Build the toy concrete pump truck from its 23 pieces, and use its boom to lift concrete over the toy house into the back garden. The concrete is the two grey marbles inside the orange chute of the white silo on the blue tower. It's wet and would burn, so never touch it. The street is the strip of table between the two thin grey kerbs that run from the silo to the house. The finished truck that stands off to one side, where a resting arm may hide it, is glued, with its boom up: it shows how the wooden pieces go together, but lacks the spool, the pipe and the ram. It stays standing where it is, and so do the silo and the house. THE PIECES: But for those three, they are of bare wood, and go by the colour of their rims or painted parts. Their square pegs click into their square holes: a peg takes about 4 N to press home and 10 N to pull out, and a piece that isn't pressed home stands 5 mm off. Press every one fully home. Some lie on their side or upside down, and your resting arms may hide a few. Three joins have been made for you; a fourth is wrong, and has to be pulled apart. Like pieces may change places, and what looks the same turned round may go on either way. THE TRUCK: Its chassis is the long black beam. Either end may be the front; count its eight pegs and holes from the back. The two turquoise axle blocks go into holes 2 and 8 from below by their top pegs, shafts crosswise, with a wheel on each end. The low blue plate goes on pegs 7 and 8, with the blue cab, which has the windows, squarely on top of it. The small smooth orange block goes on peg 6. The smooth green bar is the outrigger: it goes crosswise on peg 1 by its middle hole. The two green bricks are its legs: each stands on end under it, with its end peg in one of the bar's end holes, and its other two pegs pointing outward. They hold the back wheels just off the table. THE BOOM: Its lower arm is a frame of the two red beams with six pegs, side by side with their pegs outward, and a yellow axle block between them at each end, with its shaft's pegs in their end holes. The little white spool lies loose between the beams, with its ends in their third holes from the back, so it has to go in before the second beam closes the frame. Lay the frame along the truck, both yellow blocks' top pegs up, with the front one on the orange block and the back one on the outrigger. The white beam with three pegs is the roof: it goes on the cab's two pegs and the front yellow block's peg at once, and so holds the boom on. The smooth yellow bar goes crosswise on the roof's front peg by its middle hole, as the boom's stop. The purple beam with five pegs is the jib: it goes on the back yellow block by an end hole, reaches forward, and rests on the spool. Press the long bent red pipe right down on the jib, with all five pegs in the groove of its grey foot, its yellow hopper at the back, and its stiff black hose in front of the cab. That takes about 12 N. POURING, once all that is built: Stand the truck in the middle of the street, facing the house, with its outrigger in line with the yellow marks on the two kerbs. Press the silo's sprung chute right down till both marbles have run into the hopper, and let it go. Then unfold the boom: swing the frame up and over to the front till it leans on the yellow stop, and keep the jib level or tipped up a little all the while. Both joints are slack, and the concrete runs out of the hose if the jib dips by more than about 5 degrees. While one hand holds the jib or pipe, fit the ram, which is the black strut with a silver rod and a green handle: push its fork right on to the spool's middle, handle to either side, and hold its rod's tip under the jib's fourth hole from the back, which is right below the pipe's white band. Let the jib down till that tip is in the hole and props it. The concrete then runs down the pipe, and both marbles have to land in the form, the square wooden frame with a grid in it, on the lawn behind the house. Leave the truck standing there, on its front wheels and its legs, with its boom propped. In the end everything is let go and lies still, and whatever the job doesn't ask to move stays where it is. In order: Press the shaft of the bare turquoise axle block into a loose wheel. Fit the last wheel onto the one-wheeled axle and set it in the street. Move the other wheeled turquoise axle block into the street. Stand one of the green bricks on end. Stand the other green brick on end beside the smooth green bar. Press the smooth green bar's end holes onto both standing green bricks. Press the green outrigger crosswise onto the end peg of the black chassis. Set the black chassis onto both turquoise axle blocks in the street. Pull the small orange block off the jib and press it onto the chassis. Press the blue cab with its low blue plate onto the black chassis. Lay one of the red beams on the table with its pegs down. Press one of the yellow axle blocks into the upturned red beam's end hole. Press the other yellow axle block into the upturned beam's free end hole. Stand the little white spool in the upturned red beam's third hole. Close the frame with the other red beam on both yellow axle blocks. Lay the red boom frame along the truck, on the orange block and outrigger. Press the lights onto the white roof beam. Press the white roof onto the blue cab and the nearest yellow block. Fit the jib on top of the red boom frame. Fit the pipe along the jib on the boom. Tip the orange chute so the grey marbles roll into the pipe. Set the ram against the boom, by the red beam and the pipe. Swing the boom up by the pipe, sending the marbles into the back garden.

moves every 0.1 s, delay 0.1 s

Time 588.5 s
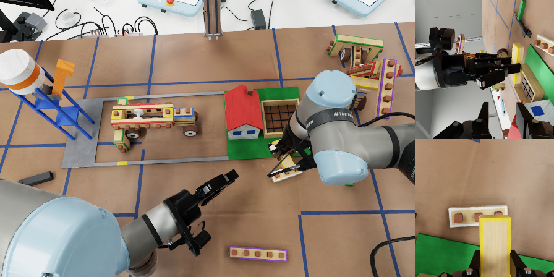C566 R545685316493600498405493471031 L509662296581520556477597497032

R514515502501500497490
R512514501
R512513501501500497490
R511512501
R510512501
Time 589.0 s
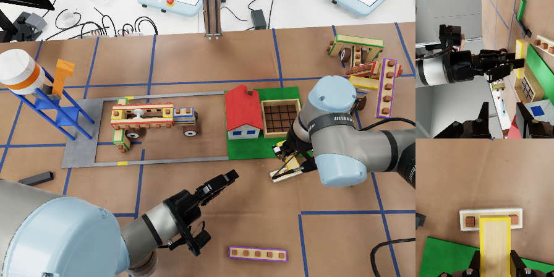C566 R549689316496600499404496471031 L509662296581520556477597497032

R509511501500499498490
R508510501
R508509501
R507508501
R506507501
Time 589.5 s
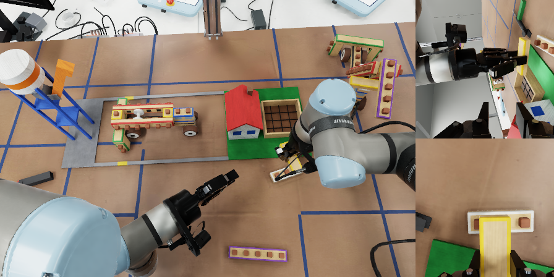C566 R552692317497600499405497470031 L509662296581520556477597497032

R506507500500500499490
R505506500
R505506500
R504506500
R504505500500499499490
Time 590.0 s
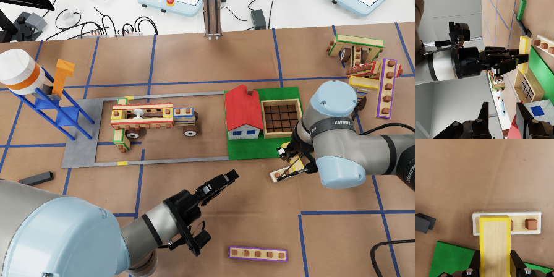C566 R554694317498600499405498470031 L509662296581520556477597497032

R503505500
R503505500
R503504500
R503504500
R503504500
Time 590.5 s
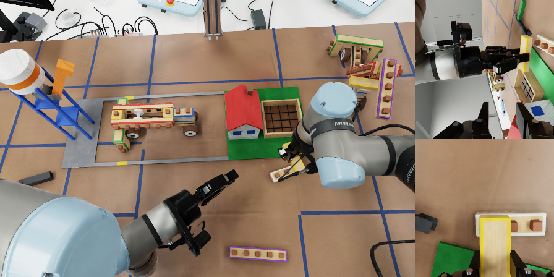C566 R555695318499600500405499469031 L509662296581520556477597497032

R503504500
R503505499499500499490
R503505499
R503505499
R502504500
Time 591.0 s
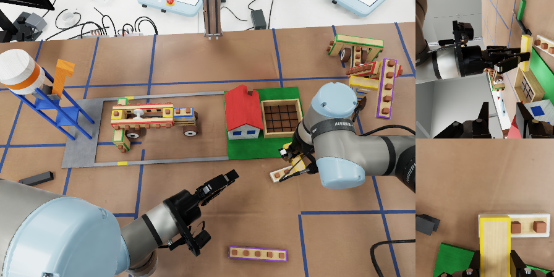C566 R555695318499600499405499469031 L509662296581520556477597497032

R502503500
R501502500
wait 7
R501500497
R502501495
R502501494
R503501493
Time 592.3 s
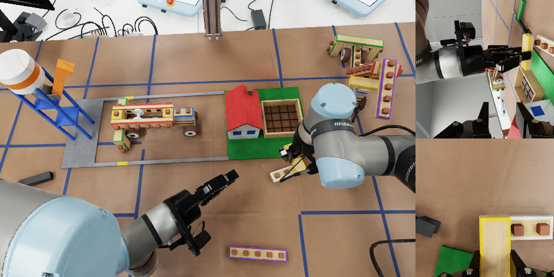C566 R556697317500600499405499469031 L509662296581520556477597497032

R503501492
R503502492
R502502492
R502502493
R502502493
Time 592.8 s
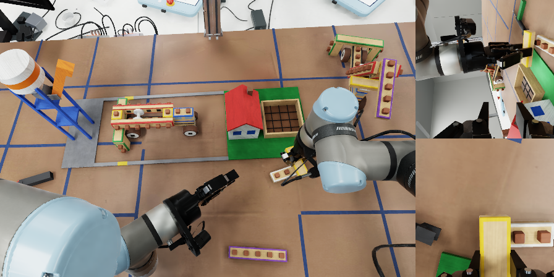C566 R557697315500600499405499469031 L509662296581520556477597497032

R502502494
R502501494
R502501495
R501501496
R501502496
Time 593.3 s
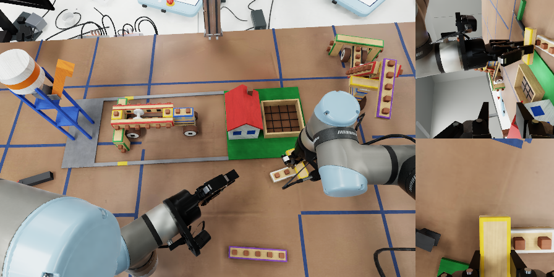C566 R557698313500600499405499469031 L509662296581520556477597497032

R501502497
R501502496
R501502496
R501502496
R501502496
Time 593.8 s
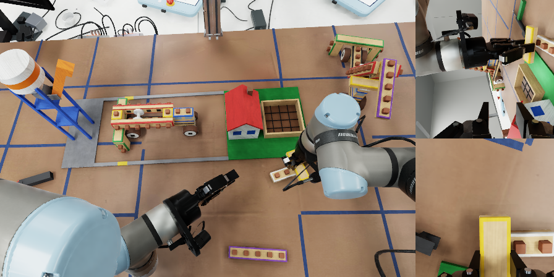C566 R558698313500600499405499469031 L509662296581520556477597497032

R501502497
R501502498
R501503498
R500502499
R500502499
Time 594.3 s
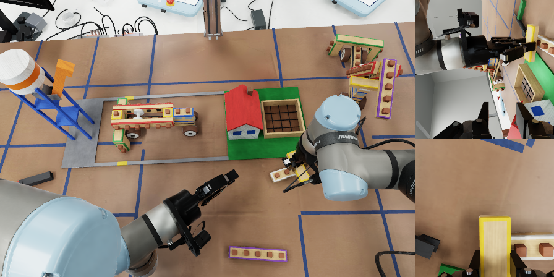C566 R558699312500600499405499469031 L509662296581520556477597497032

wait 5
R500501499
R500502499
R500503499
R500504500
R500504500
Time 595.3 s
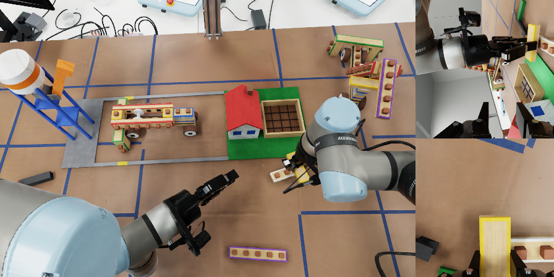C566 R558700311500600499405499469031 L509662296581520556477597497032

R500504500
R500503500
R500503500
R500503500
R500503500
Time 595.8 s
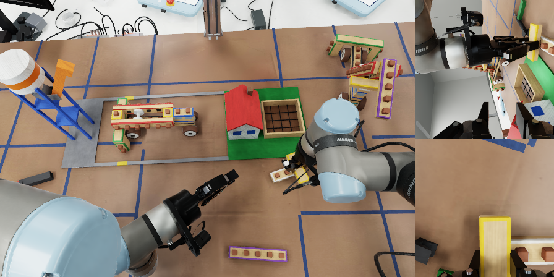C566 R558701311500600499405499469031 L509662296581520556477597497032

R500503501
R500504501
R500504501
R500504500
R500504500
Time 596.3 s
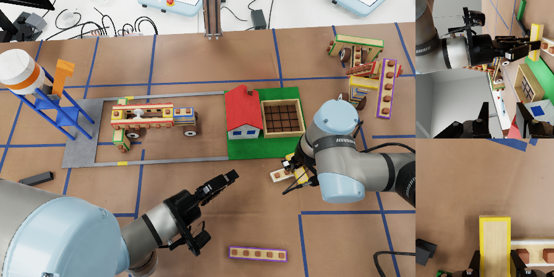C566 R558702312500600499405499469031 L509662296581520556477597497032

R500504500
R500500500
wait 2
R500498499
R500497499
R500497499
R500497499
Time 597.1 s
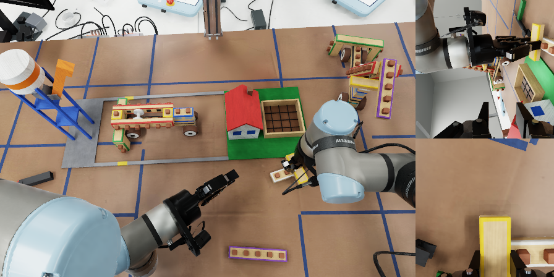C566 R558702311500600499405499469031 L509662296581520556477597497032

R500498500
hold
hold
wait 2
R500499501500500500516
R500500501500500500516
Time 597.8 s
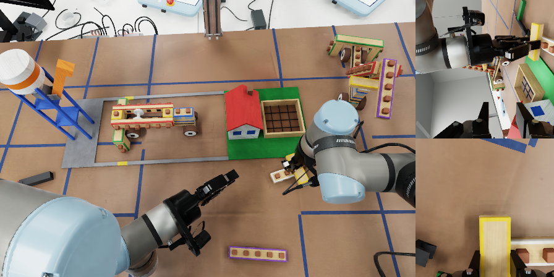C566 R558702311500600499405499469031 L509662296581520556477597497032

R500500501500500500516
R500500500500500500516
R500500500500500500513
hold
hold
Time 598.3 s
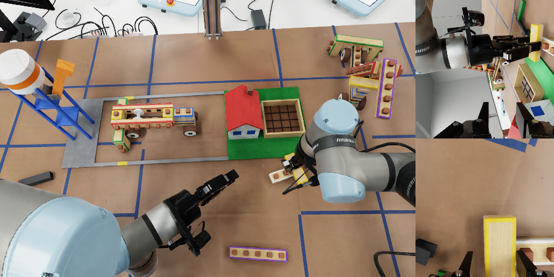C566 R558702311500600499405499469047 L509662296581520556477597497032

hold
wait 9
R499499499
R498499499501499500500
R497498498
R497497498
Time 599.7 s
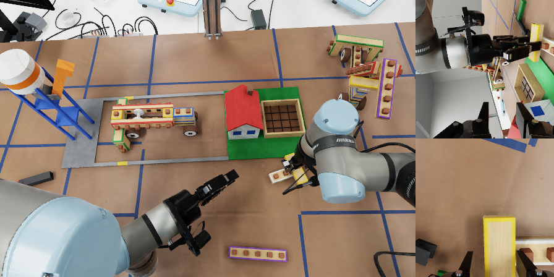C566 R558702311500600499405499469047 L509662296581520556477597497032

R497497499
R498497499501499500460
R498498500501500500460
R499498500501500500460
hold
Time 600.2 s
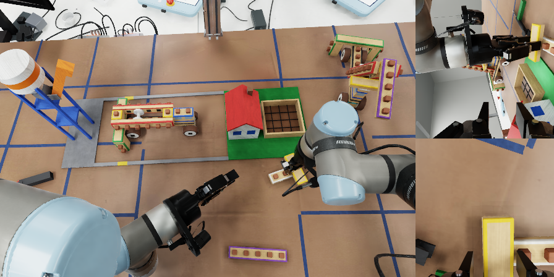C566 R557701311500600499405500469041 L509662296581520556477597497032

R499499501500500500466
R499499501500500500468
R499499501500500500468
R500499501500500500468
R500500501
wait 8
R500501499
R500502499
R500503499
R500503499
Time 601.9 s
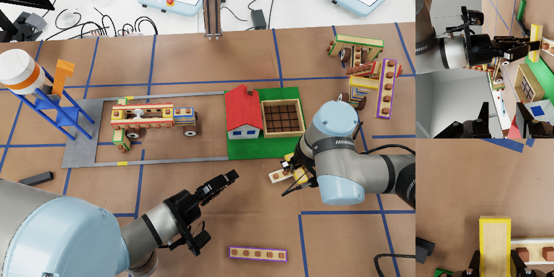C566 R557701311500600500405500469032 L509662296581520556477597497032

R500503499
R500504499
R500504499
R500500500
R500500500
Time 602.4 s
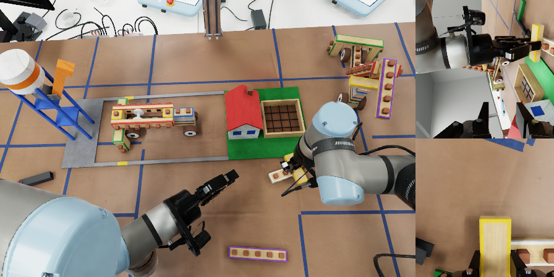C566 R557702311500600500405500469031 L509662296581520556477597497032

hold
hold
hold
hold
R500501500
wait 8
R500500500
R500499500
hold
R500499500500500500514
R500499500500500500510
R500499500500500500510
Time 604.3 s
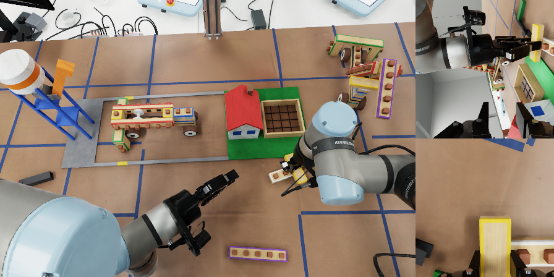C566 R557702311500600500405500469031 L509662296581520556477597497032

R500499500501500500510
R500499500501500500508
hold
hold
hold
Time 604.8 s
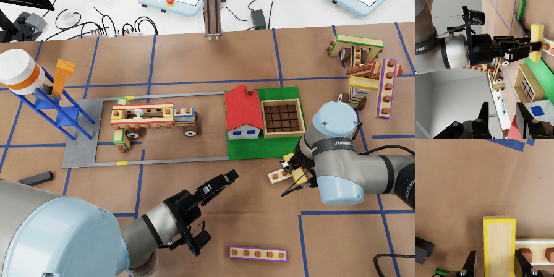C566 R557701311500600500405500469041 L509662296581520556477597497032

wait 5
R500498500
R500495500
R500488500
R500482501
R500481501
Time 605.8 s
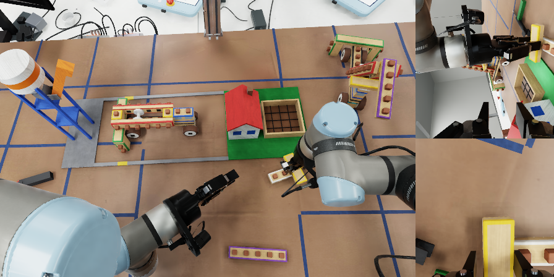C566 R557701311500600500405500469041 L509662296581520556477597497032

R500482501
R500487501500503500460
R500492501500505500460
R500495501500512500460
R500497501500518500490
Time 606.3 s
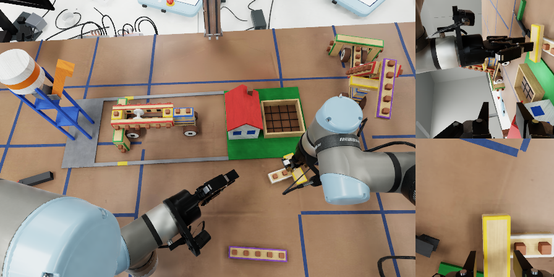C566 R557696311500600500404500471034 L509662296581520556477597497032

R500498501500524500472
R500499501500528500487
R500499501500530500500
R500499501500532500500
R500500501500532500500
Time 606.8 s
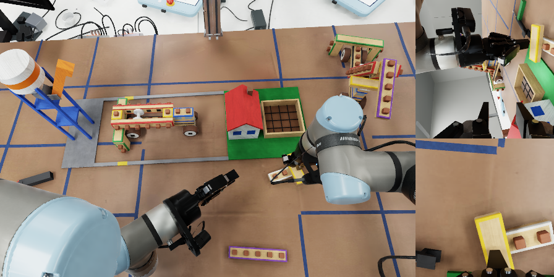C566 R557696311500600500400500495000 L509662296581520556477597497032

R500500501500532500500
R500500501500532500500
R500500501500532500500
R500500501500532500500
R499500501500532500500
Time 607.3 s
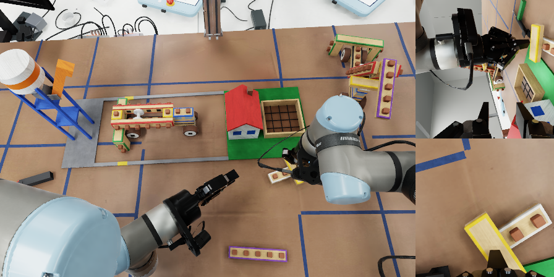C566 R557696311500600500404500528000 L509662296581520556477597497032

R499500501500533500500
R499500501500533500500
R500500501500533500500
R500500501500532500500
R500500501500532500500
